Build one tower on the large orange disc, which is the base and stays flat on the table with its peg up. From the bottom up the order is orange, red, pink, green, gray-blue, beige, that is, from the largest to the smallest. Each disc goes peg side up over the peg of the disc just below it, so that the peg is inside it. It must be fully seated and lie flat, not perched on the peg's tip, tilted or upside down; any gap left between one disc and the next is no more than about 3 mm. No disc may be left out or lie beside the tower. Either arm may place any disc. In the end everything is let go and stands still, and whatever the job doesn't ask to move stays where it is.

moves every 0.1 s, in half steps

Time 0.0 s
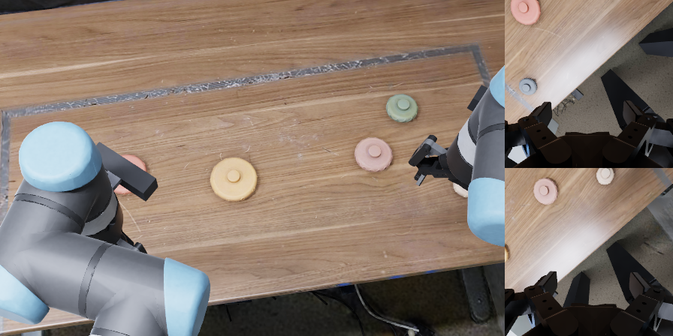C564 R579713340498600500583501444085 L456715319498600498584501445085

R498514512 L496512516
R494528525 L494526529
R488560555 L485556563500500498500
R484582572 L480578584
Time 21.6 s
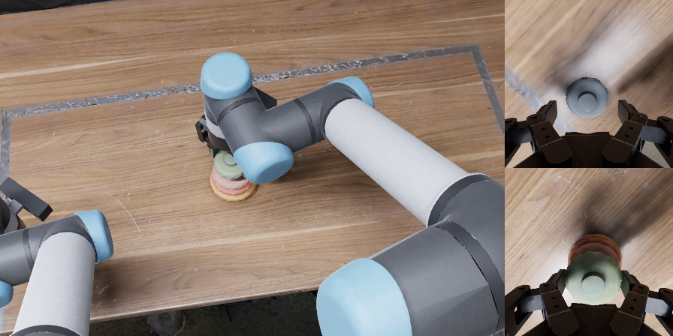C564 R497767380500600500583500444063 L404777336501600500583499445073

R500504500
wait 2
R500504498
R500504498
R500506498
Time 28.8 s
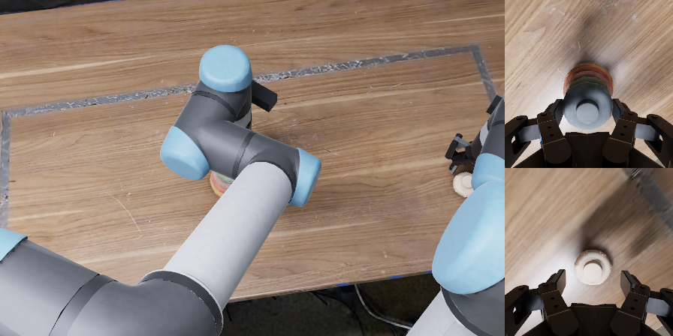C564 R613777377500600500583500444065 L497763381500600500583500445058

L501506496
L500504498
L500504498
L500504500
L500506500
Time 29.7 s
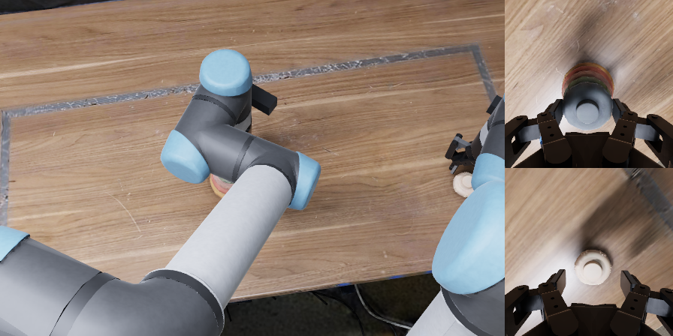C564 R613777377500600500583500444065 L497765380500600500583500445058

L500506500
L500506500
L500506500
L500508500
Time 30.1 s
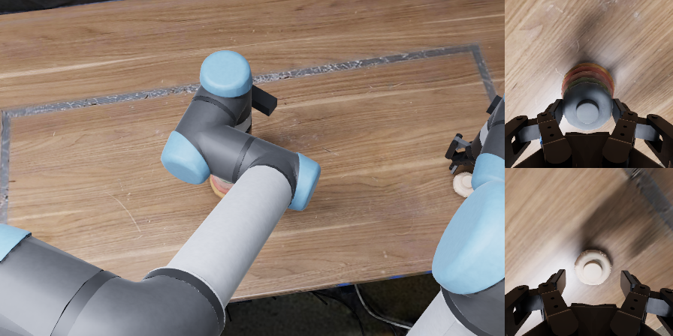C564 R613777377500600500583500444065 L497766380500600500583500445058

L500506500
L500504500
hold
hold
L500500500
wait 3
R500516502 L500500500500500500515
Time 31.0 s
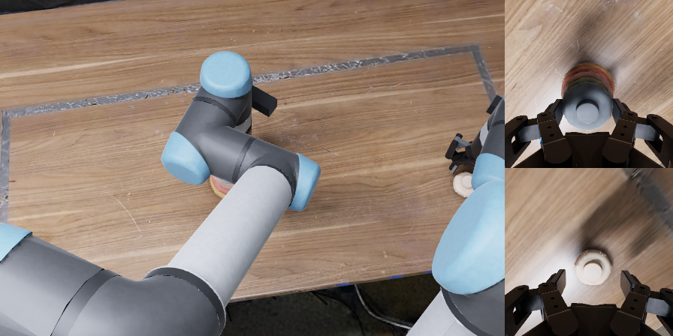C564 R613777377500600500583500444065 L497766380500600500583500445058

R501532504 L500500500500500500515
R499544504 L500498500500500500515
R500542502 L500496500500500500510
R498526500 L496478497
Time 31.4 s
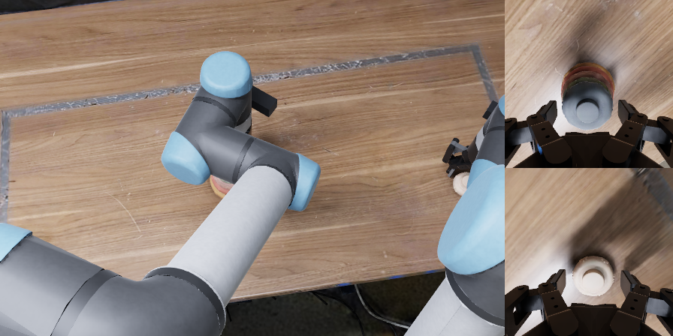C564 R614783378500600501583500444065 L497766380500600499583499445073

R498512500 L494458497
R498502498 L457432478
R498502500 L423420461
R498502500498500500490 L383422439
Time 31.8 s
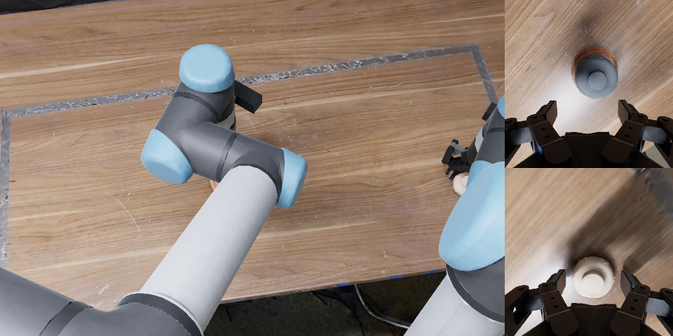C564 R614784378500600500583500444064 L488755375500600499583499445073

R498502500498500500490 L370434431
R500500500500500500460 L361444424
R500498500500500500460 L361446424
R494482501500500500460 L380454432
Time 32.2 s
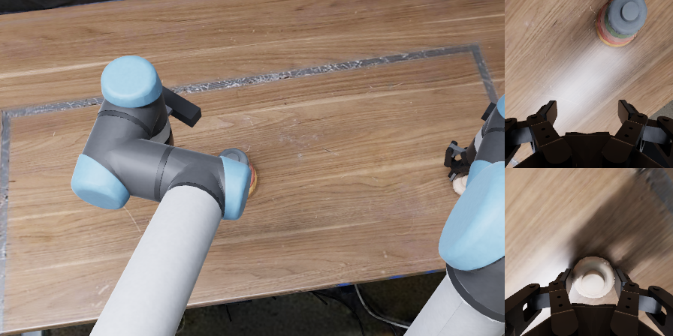C564 R613784378500600500583500444049 L464745362500600500583499445073

R488466500500500500460 L397462441
R447450503500500500460 L431474460
R413446504500500500460 L450480471
R372448508 L476490486
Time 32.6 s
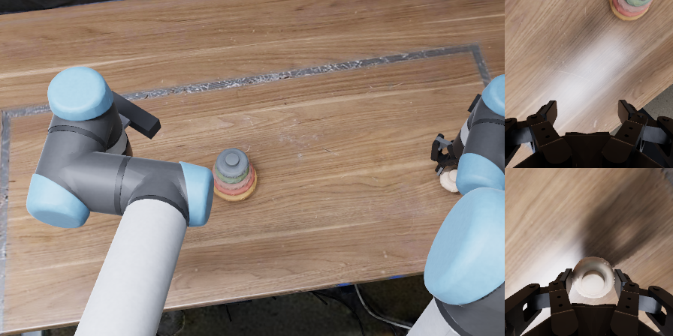C564 R603776378500600499583499444049 L452741355500600500583499445073

R359454508 L489494492
R349460509 L498498498
R350460507
R349460509
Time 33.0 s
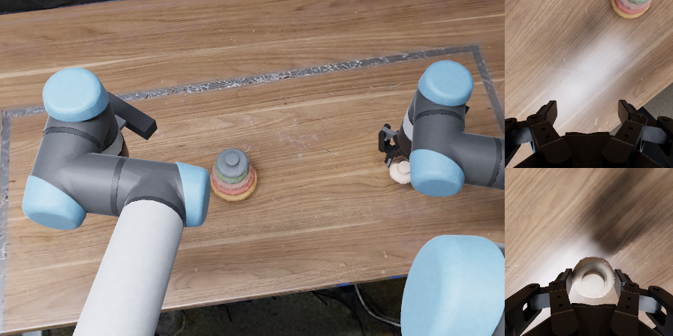C564 R579770379500600499583499444049 L451741355500600500583499445073

R347458508
R347460508
R348462506
R348464506
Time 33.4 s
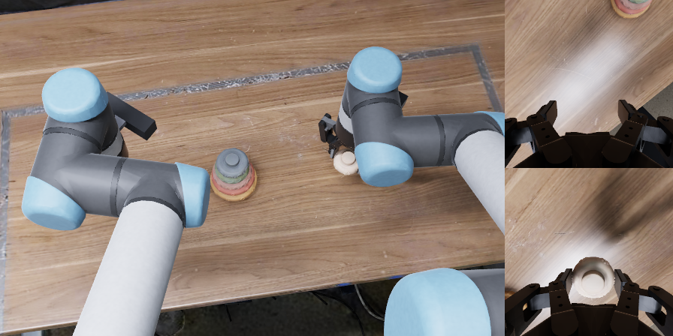C564 R552763380500600499583500444049 L451740355501600500583499445073

R348464506
R348464506
R348466504
R352468505
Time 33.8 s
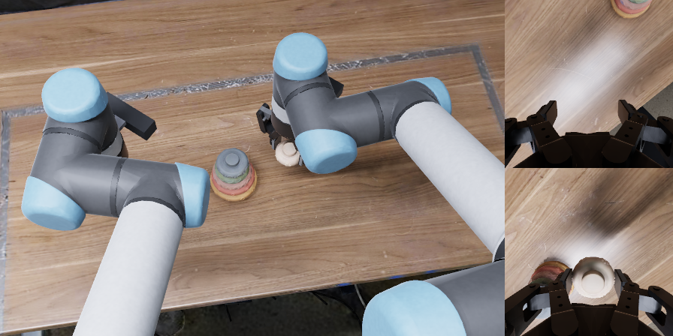C564 R521756381500600500583500444049 L451740355501600500583500445073

R356470506
R378480505
R396490503
R437510501
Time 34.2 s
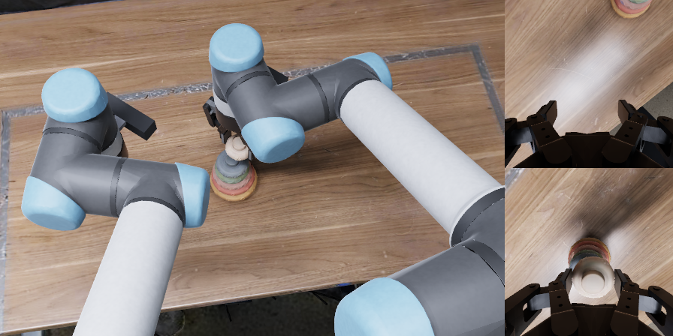C564 R500752382500600500583500444049 L451740355501600500583500445073

R461518503
R488524496
R497522493
R503520492
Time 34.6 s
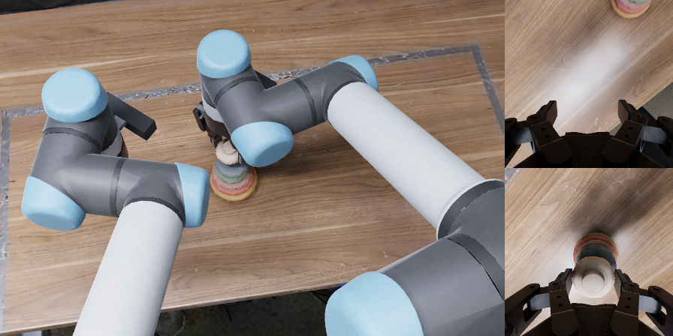C564 R497756381500600500583499444049 L451740355501600500583500445073

R503516492
R501510496
R501506496
hold
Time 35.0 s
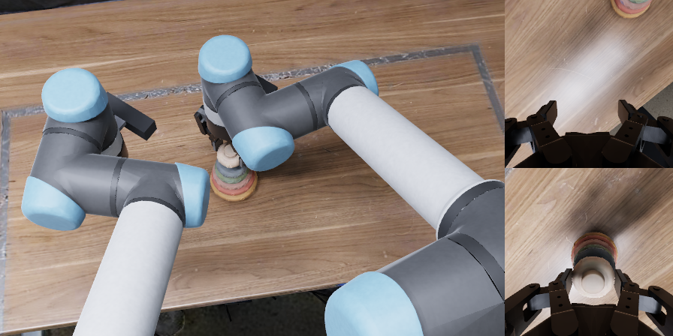C564 R497757380500600500583499444049 L451740355501600500583500445073

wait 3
R500502500
R500504500
R500506498
R502506498
R502508498
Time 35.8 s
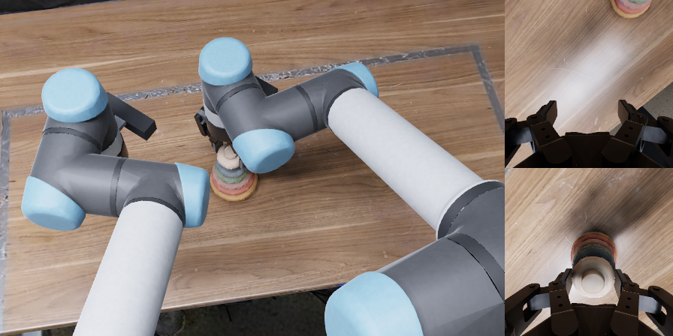C564 R497758380500600500583500444049 L451740355501600500583500445073

R500506500
R500506500
R500506500
R502508500
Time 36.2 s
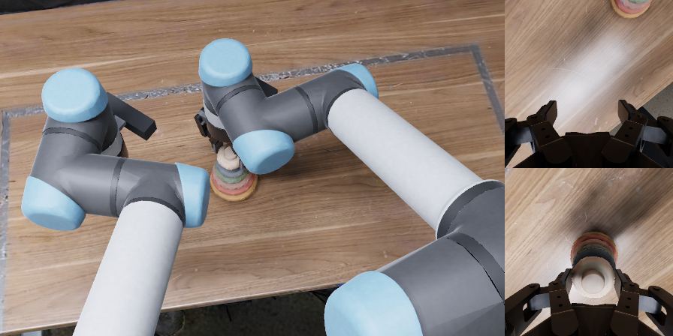C564 R497759380500600500583500444049 L451740355501600500583500445073

R502508500
R502510500
R500510500
R500510500
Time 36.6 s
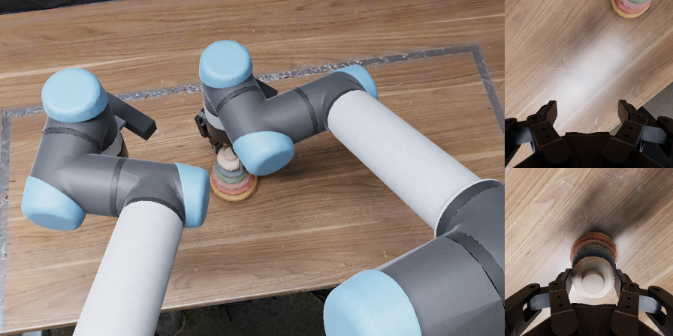C564 R497760380500600500583500444049 L451740355501600500583500445073

R502510500
R502510500
R502510500
R502508500
